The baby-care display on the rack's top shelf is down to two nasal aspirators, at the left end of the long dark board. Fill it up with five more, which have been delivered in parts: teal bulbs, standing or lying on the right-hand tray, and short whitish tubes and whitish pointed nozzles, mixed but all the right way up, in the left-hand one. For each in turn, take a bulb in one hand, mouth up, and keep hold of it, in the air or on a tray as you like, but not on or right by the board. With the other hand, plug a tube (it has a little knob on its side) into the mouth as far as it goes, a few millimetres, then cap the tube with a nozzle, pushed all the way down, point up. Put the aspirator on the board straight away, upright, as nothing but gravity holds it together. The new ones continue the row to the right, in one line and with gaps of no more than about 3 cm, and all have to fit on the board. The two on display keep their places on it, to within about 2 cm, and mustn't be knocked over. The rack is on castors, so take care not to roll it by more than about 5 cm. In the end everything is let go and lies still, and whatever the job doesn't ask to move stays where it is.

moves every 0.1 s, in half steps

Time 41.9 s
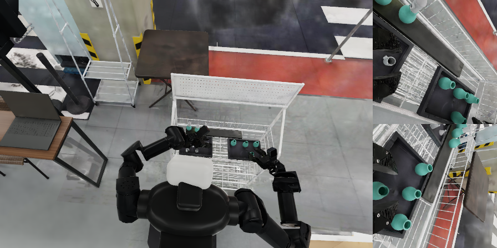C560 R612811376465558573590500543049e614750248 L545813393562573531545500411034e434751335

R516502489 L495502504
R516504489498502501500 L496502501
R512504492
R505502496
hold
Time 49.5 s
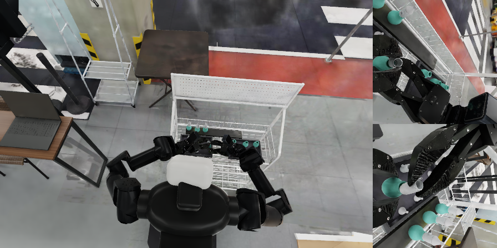C560 R539812385430560540549500587037e609759279 L542796385577550540545502411018e415755323

L497506497
L495506495
L492506494
L490506494
L490506494
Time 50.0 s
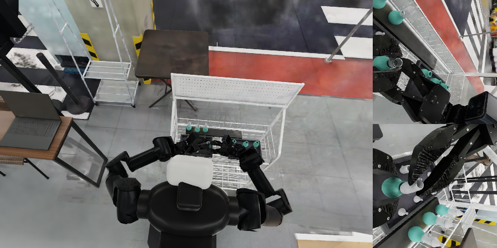C560 R539812385430560539549500587037e609759279 L541796385577550540545502411018e415755323

L495506497494500510490
L499508498491500519490
R503498503 L505504505489500522490
R503498503 L506504507489500522490
R503498503 L506504507489500522490
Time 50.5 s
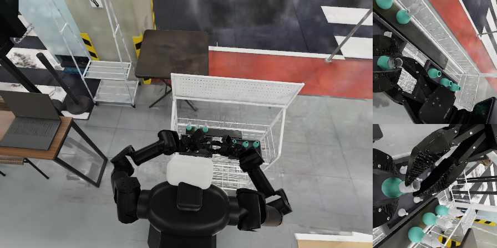C560 R539812384430560539549500587037e609759278 L541798385568563536545501411018e422753329

L508502506489500522490
L504500505495500512490
hold
hold
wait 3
L498502499499500502518
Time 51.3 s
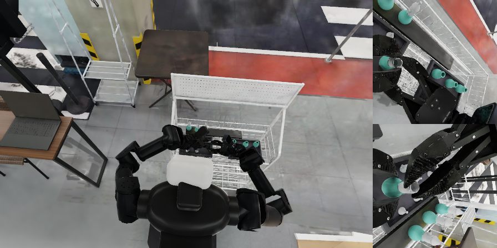C560 R539812385430559540549500587037e609759279 L542798385563571533545502411018e428751333

L498502501499500502518
L501500502500500500515
L504494501501500498506
L504494501
L502496501
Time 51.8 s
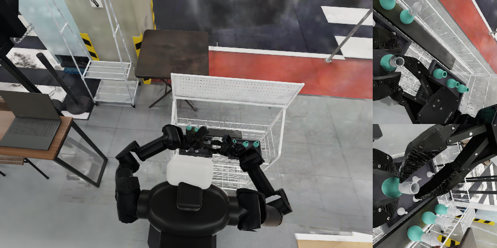C560 R539811385430559540549500587037e609759279 L542798385562572532545502411034e428751334

L502498501
L502498501
hold
hold
L497484497
L492474494
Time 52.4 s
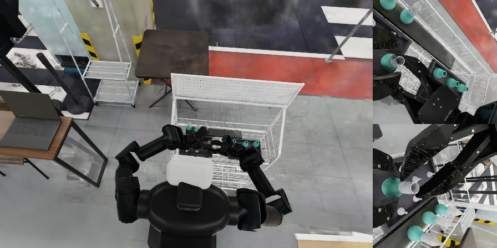C560 R539811385430559540549500587037e609759279 L541797384562571532545501411034e427751333

L472462489500496500489
L453458480500494500489
L463468486499494498492
L456490485500492500500
L442504479500490500500
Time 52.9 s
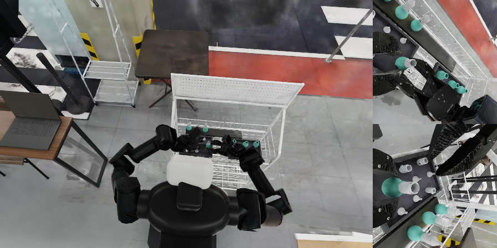C560 R539811385430559540549500587037e609759279 L531791380560572536550502413025e421752330

L431512478498490501500
L469524509498490501500e474502482
L508536542500490500500e512504505
L523544552500490500500
L517528532498494501500
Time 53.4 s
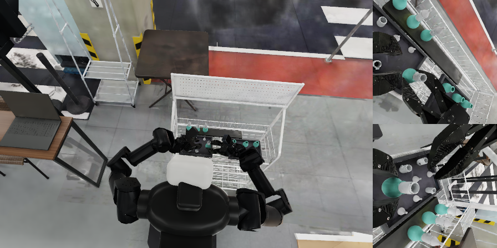C560 R539811385430559540549500587037e609759278 L527799386556572540558501418025e419754327

R506500498 L519528532498494501500
R512500499 L526532549500492500500
R516500498 L529540552498490501500
R510498499 L520526536500494500500
R516498498 L519522532500494500500
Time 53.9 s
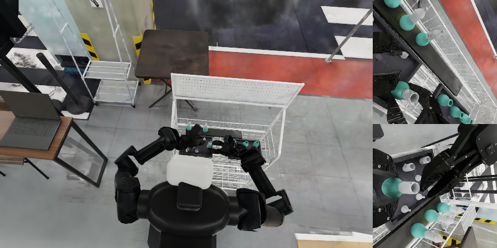C560 R542812385430560540549500587037e610758278 L532806395554572543562500422025e426755329

R520498496 L519524536500494500500
R522500498 L521522531498494501500
R516500498 L514518527
R514498498 L515512523500496500500
R510498499 L507508519
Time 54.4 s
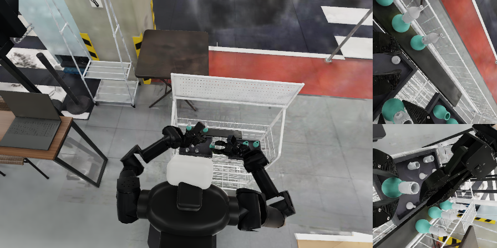C560 R546812384430560540549500587037e611757277 L536812402551573545566500425025e434755331

R508498500 L508506512
R508498498 L506504515502498499500
R508498498 L508506514
R508500498 L510506512500498500500
R508500498 L508506512
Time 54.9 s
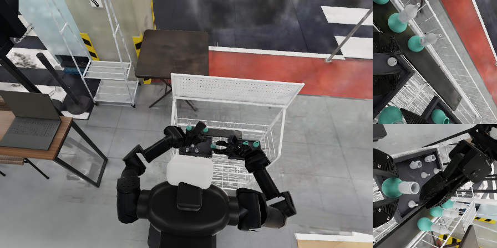C560 R548812384430560540549500587037e612756276 L537814405551573546567500426025e436755332

R508498498 L508502512500498500500
R504498499 L504500507
L503496503
L501496504
L501496504
L501496504
L501496504
L501496504
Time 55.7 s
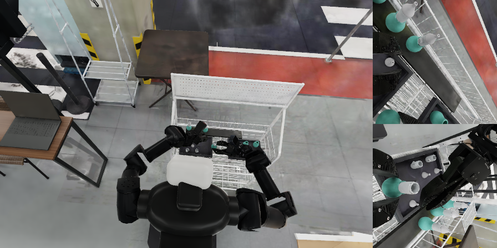C560 R549812384430559540549500587037e612756276 L538815406550573546568500426025e438755332

hold
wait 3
L500512500
L502524499
L503536495
L502544493
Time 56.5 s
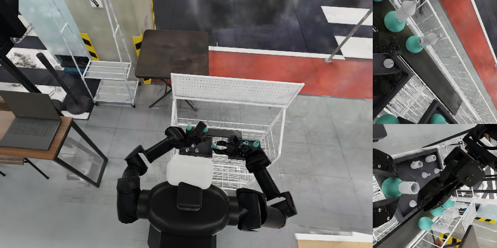C560 R549812384430559540549500587037e612756276 L539819407550573547568500427025e439755332

L500534494
L498524494
L501512496
L500508494
L503504495500500500475
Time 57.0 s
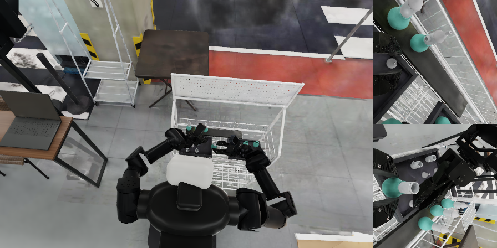C560 R549812384430559540549500587037e612756276 L538822407550573547568500427020e439756331

L501502496500500500475
L501502496500500500484
L501502496500500500495
L501504496500500500495
L501504496498500501495
R490500501 L500490492e491494505
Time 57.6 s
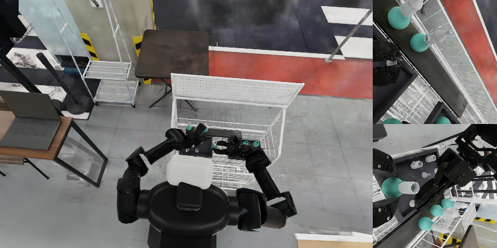C560 R549812384430559540549500587037e612756276 L539823407550573547568501427005e439756331

R482500501 L501478487
R468498503 L500452492503504495495
R459498503 L500432494506508492495
R463498502 L498440501507506494495
R474498503 L502440499506508492495
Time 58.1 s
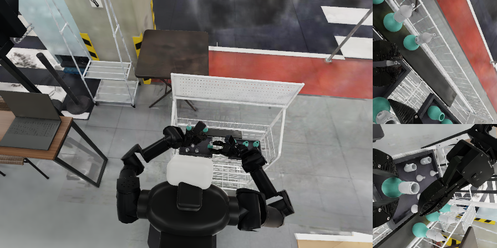C560 R542812384430560540549500587037e610758277 L539810405555570547565500424005e433754332

R482498503 L503432495506510490495
R482498503 L498424499507510490495
R486500502 L499446498506508492495
R492500500 L500448494506508492495
R496500501 L502438485506512490495
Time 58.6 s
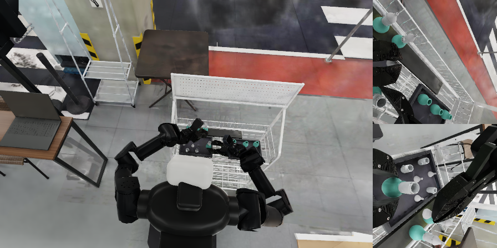C560 R540812385430559540549500587037e609759278 L539795403564563545558499419005e426751333

R496500501 L502424485507512490495
L500448492506506492495
L505466467506508492495
L508474446506510492495
L508478440506510492495
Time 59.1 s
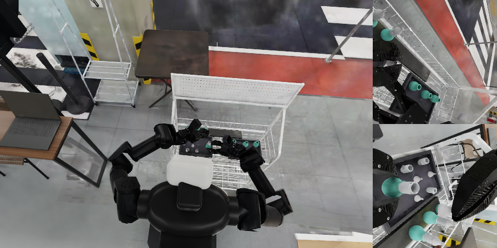C560 R540812385430559540549500587037e609759278 L540783397571555543552500415005e420749332

L504486455504508493495e480516474
L502500462503506495495e485518475
L503506466503506495495
L503508468503506495495
L501510473
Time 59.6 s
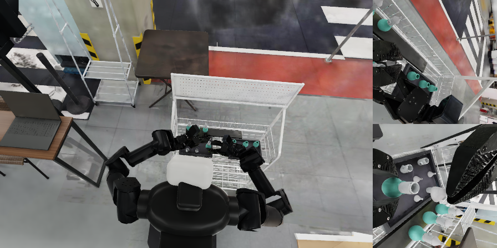C560 R540812385430559540549500587037e609759278 L541782387577550541547501412005e416752326

L502508477499504498495
L501504483
L499512490
L502516493
L500520494
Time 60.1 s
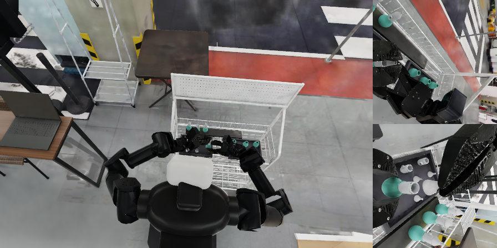C560 R539812385430559540549500587037e609759278 L542783385578549540546500411005e414753325

L499518496499502498495
L499510496
L497510497
L499504496
L499504496
L499504496
L499504496
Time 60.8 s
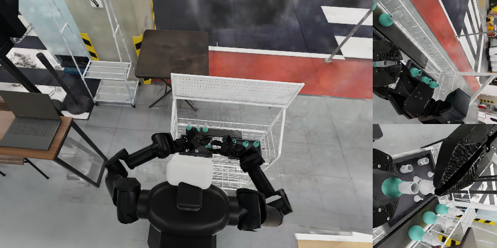C560 R539812385430559540549500587037e609759278 L541785385578548540545500411005e414754324

L499504496
hold
hold
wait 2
L501504502
L499508504496500499495
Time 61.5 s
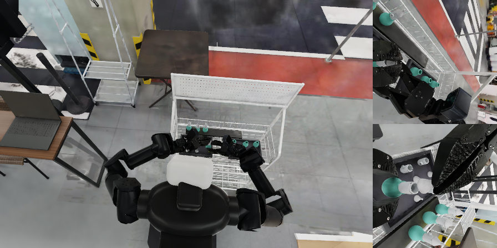C560 R539812385430559540549500587037e609759278 L541785384579548539545500411005e414754324

L499512502
L499510502
L502506501
L504506501
L507504502
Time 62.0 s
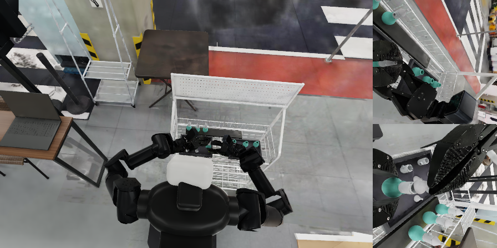C560 R539812385430559540549500587037e609759278 L541787385578549539545498411005e414754324

L505504503
L505504503499500502495
L506504500498500507495
L505504503493500512495
L502506508490502517495
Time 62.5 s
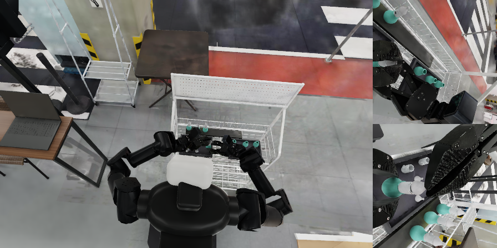C560 R540812385430560539549500587037e609759278 L543788385575555536545498411005e419753327

R498496501 L502506508489502522495
R498496501 L501506504488500524495
R498496501 L503506503487500527495
R498496501 L501508504485500529495
R499496502 L499506504492500517495
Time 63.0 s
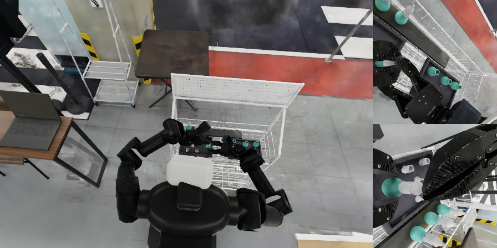C560 R540812384430560539549500587037e609759278 L544789386562573529545498410005e432748337

R499496502 L499504502
L496506501
L498506501
L498506501
L496506499
L496506499
L498506499
L498500501
L498494501
L496490499504500493495
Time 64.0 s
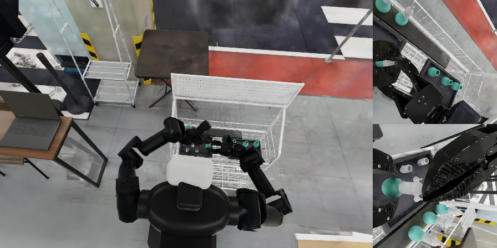C560 R539812385430559540549500587037e609759278 L543789386561574529545498411005e433747338

L496486499509500481495e448508479
R505508496 L490492494512500476495e429518462
R505510496 L490496493513500473495
R505508496 L490498488511500474495
R505508496 L490502488510500476495
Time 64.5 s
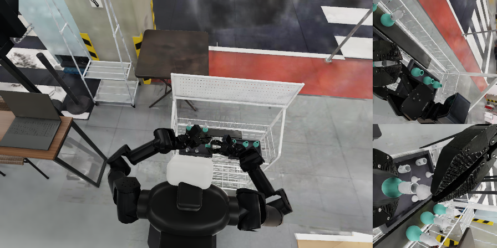C560 R539811385430559540549500587037e609759278 L542784386577551537545498410005e417751328

R505508496 L495504491507500488495
R505508496 L496510493
R505508496
R504506499
R504504499
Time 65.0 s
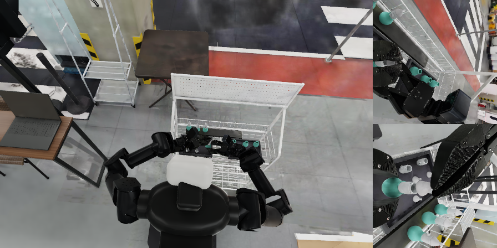C560 R539811385430559540549500587037e609759278 L542785385579548538544498410005e414753325

hold
hold
L498502499
L495506497502498499495
L495510497
L498514494
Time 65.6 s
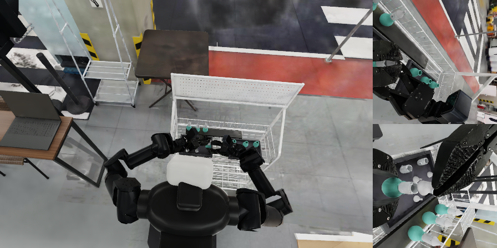C560 R539811385430559540549500587037e609759278 L541785385579547540545499411005e414753324

L501512498
L502512499
L504508501
L506506498
L506506498497502503495
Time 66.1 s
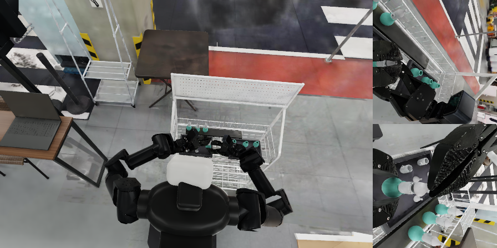C560 R539812385430559540549500587037e609759278 L542787385578548539545499411005e415754324

L506506498496502507495
L505502503495500512495
L502502508492500515495
L504504505489502520495
L505504503488502524495
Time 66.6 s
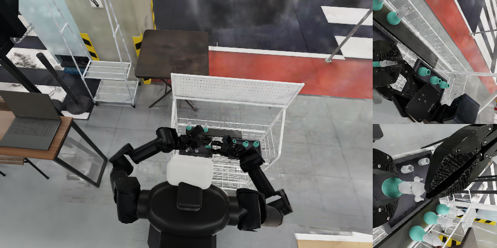C560 R540812384430560539549500587037e609759278 L543788385572559535545499410005e421751330

L503506503487500527495
L503506503485500527495
L501504504492502517495
hold
L498504499
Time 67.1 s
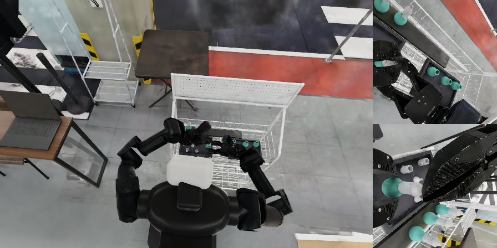C560 R539812384430560539549500587037e609759278 L544789386562573529544499410005e432747338

L498504499
L498504499
L498504499
L498504499
L498504499
L498504501
L498504501
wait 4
L498502501500498500521
L498502501500498500521
L501500498498500501517
R499504498 L504494499499500498507
R499504498 L506490500
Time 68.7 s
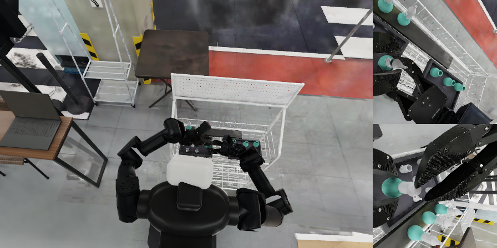C560 R539811385430559540549500587037e609759278 L542791386560574529545499410025e432747338

R501504498 L506490500
R499504498 L504492499
R499504498 L504492499
R501504498 L506492500
R501504498 L506490500
R499504498 L501478498
L495466495
R501504498 L477484492501498498509
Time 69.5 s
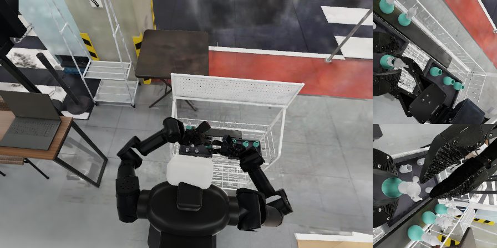C560 R539811385430559540549500587037e609759278 L541788385560574530545499411026e431747337

R501504498 L459510493501494498509e449502481
R504504505500502500490 L457540489499492498507e447512473
R506504513500506500490 L466556489502492499500
R507504517500508500490 L471562487501492498500
R505502511 L482542488
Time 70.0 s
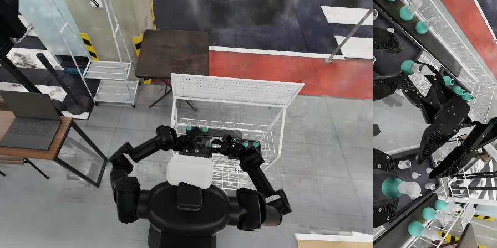C560 R540811387431559542552499585037e608760279 L530800384558573535552500414034e420751330

R512502521500510500490 L480542489498496501500
R517504537500518500490 L479546493501494498500
R518504541498518501490 L472558489499492498500
R522502550498522501490 L478548488500494500500
R531502564500530500490 L487532491499496498500
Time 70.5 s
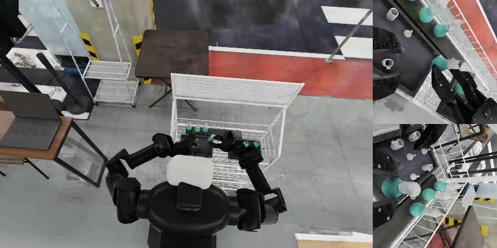C560 R545811398440559554566499575037e604762282 L524812383556573539556501417034e415754324

R520502550500524500490 L495518495
R520502548498522501490 L499506498
R528502561498526501490 L504496499e504508493
R522502550500522500490 L504494501e504508493
R519508546500522500490 L508490500
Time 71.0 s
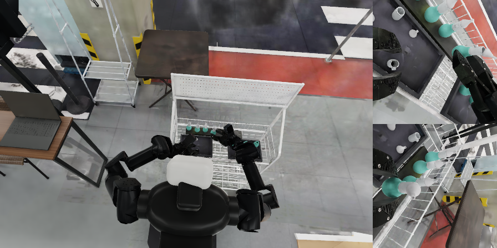C560 R550811412452559566581499559037e597766287 L522815382556574539557500418034e414755322

R520514548498522499490 L508490500
R517512545498520501490 L508490500
R511508526500512500490 L508490500
R501520512 L508490500
R499528511 L508490500
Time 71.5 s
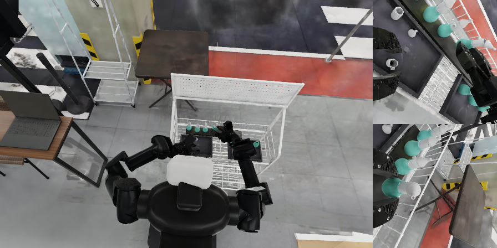C560 R553814421460558571587499550037e591767292 L523814382556573539557500418034e414755322

R496530507 L504494501
R497526503
R497520503
R496518501
R495520497
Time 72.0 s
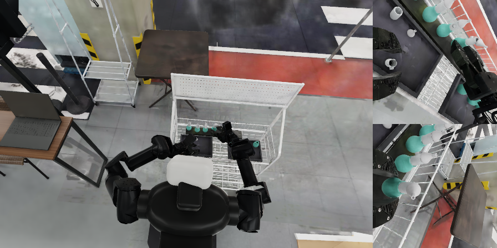C560 R553818422460558571587499549037e590768293 L523814382556573539557500418034e414755322

R497518497
R497516497
R499516496
R496512495
R496510495
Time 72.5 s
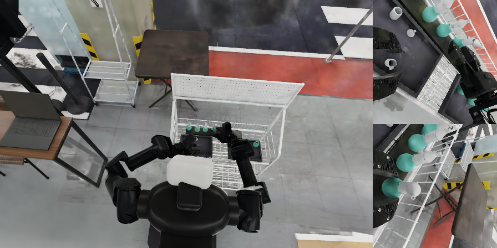C560 R553820422460558571587499549037e590768293 L523814382556573539557500418034e414755322

R497508497
R496508495
R496506495
R496506495
R496506495
R496508495
R497508497
R497508497
R496508495
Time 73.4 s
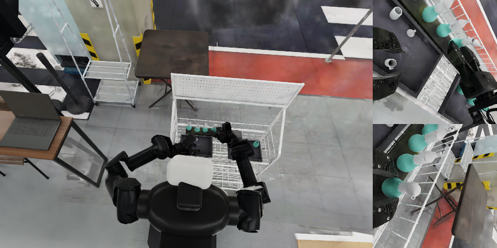C560 R553821422460559571587499549037e589768293 L523814382556573539557500418034e414755322

R497506497
R497506497
R497506497
R497506497
R497506497
R497504497
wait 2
R499494496 L499492498501502502489
R499486496 L499484498499504504489
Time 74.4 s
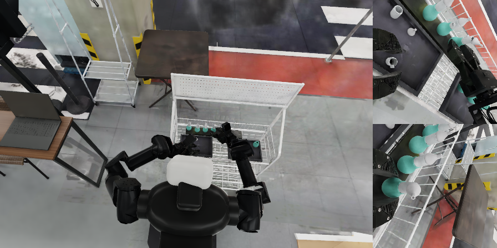C560 R552820421460559570587499550037e590768293 L523813381556574537556500417029e414754323

R497474490 L497466505498510509492
R500466485 L496450507499514511500
R488472466500486500490 L495432512499518513500
R477482448500474500490 L494426510496520516500
R472496439499468498490 L500420516498520515500
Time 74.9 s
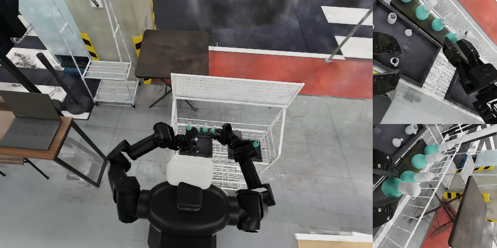C560 R548814413451559564580500560037e595766289 L522800380552582525542501409024e419745334

R465500435499464498490 L507422519498522515500
R469500434499466498490 L524436520498522515500
R469502434499466498490 L542446523498522515500e561400568
R468502438499468498490 L550472521497520518500e566398558
R475502449499474498490 L541492526500516516500
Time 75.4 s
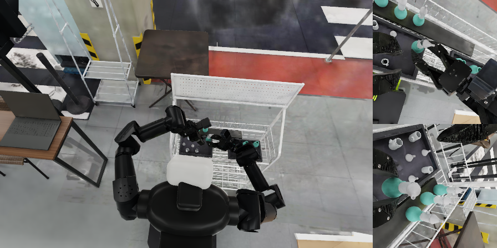C560 R540814397435560547558499582037e604762286 L532788383545589511522501403024e433725349

R480500460499478498490 L533502520499512513500
R486502466499482498490 L523504516499510511500
R489500474500486500490 L521502515500508508500e537448514
R490498480500488500490 L516504512500506508500e530452510
R494500485499490498490 L506504515502504508500
